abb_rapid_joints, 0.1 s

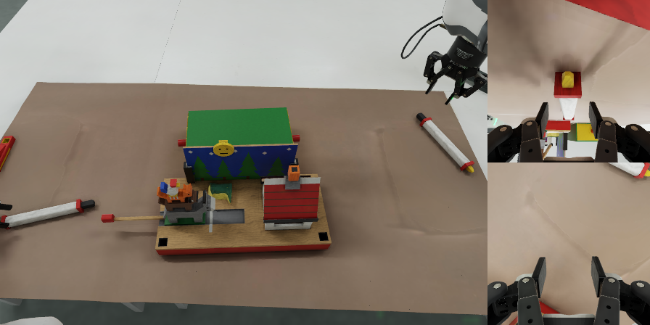R joints -1 13 -9 -88 3 100 36, 626 -495 263, 0 0 -100, -71 -70 1, 51. L joints 13 13 38 -129 -42 100 -27, 342 650 44, 20 -69 -70, 96 29 -1, 53. Camera -2 -10 827, 57 2 -82, 4 -100 0
T_ROB_R: MoveAbsJ [-1.4,12.6,-9.3,-87.8,2.7,100.5,36.4], vmax, fine, tool0;
T_ROB_R: g_MoveTo 50.9;
T_ROB_L: MoveAbsJ [13.0,13.2,38.4,-129.1,-42.3,99.8,-26.8], vmax, fine, tool0;
T_ROB_L: g_MoveTo 53.1;

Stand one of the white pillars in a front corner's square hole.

T_ROB_R: g_MoveTo 51.1;
T_ROB_L: MoveAbsJ [12.3,12.8,37.6,-131.1,-43.2,102.4,-26.4], vmax, fine, tool0;
T_ROB_L: g_MoveTo 52.4;
